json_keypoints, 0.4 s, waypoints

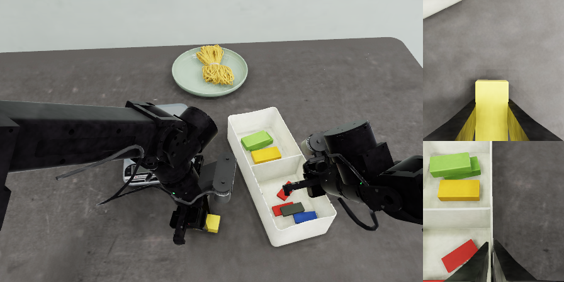R 301 -196 60, 67 12 -74, 18 -98 0, 5. L 244 12 24, -10 -31 -95, -96 28 1, 28. Camera -73 29 609, 65 -6 -76, -10 -100 0
{"right": {"points": [221.2, -211.0, 148.0, 298.8, -184.1, 59.6, 303.3, -208.5, 59.6]}, "left": {"points": [256.3, 48.4, 137.2, 220.9, 18.3, 24.0, 266.9, 4.8, 23.3]}}

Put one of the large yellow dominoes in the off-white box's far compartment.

{"right": {"points": [221.2, -210.9, 148.0, 299.3, -186.4, 59.7, 302.8, -206.1, 59.6]}, "left": {"points": [329.7, -14.8, 228.1, 319.8, -63.3, 118.3, 339.5, -60.4, 117.1]}}
